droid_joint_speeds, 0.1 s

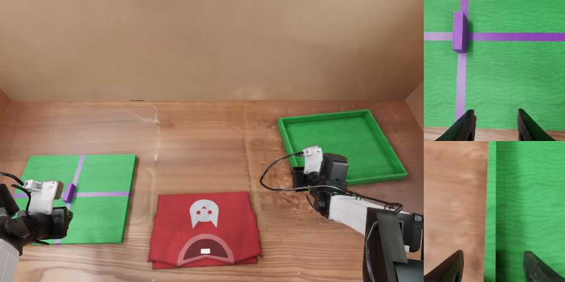R joints -7 105 45 17 -11 -10, 439 -280 43, 74 9 -67, 12 -99 0, 45. L joints 34 73 50 -42 14 30, 263 386 132, 49 2 -87, 4 -100 0, 33. Camera 62 5 783, 55 0 -83, -1 -100 0

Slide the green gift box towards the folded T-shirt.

[0.00, 0.00, -0.01, -0.01, 0.02, 0.01, 0.53, 0.00, 0.00, 0.00, 0.00, 0.00, 0.00, 0.65]
